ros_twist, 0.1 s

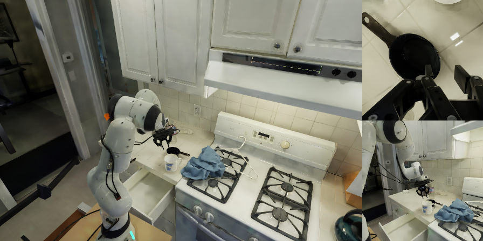R 586 95 99, 13 -17 -98, -70 68 -21, 32. Camera -342 -504 980, 76 39 -52, 46 -89 0

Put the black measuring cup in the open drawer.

twist: {linear: {x: 0.000, y: 0.000, z: 0.000}, angular: {x: 0.00, y: 0.00, z: 0.00}}
gripper: {position: 0.032}
